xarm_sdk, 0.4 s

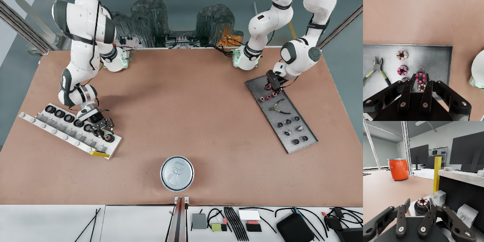R 608 -461 69, 80 55 -25, 56 -83 -1, 61. L 248 636 59, -12 -5 -99, -93 -34 13, 36. Camera 818 25 943, -33 -2 -94, 0 100 -2
right.set_servo_cartesian([608.2, -460.9, 69.4, -177.3, -75.3, 31.5])
right.set_gripper_position(588)
left.set_servo_cartesian([248.4, 635.9, 59.2, 172.3, -0.5, -69.8])
left.set_gripper_position(343)

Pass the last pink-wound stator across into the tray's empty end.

right.set_servo_cartesian([613.6, -467.3, 69.6, -179.5, -76.7, 31.6])
right.set_gripper_position(583)
left.set_servo_cartesian([244.2, 639.7, 35.1, 172.6, -0.6, -71.0])
left.set_gripper_position(0)
